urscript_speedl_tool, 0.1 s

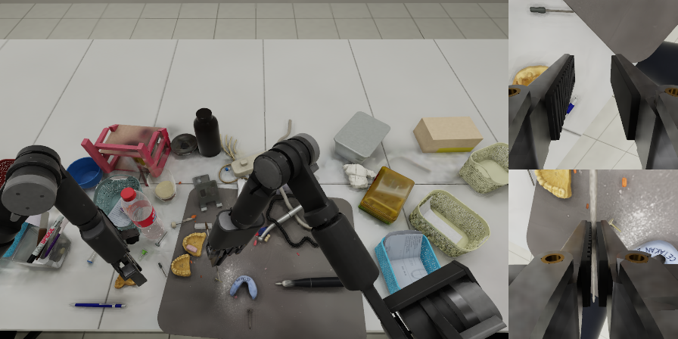R -88 655 200, -34 94 -10, 89 35 30, 3. L -268 670 172, 19 95 -25, 59 -31 -75, 26. Camera 771, 0 82 57, 100 0 0

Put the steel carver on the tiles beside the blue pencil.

speedl(in_tool([-0.077, -0.099, -0.016, 0.51, 0.39, 0.99]), a=5) # right
rq_move(255) # right
speedl(in_tool([0.180, 0.112, -0.057, -0.28, 0.52, -1.28]), a=5) # left
rq_move(132) # left
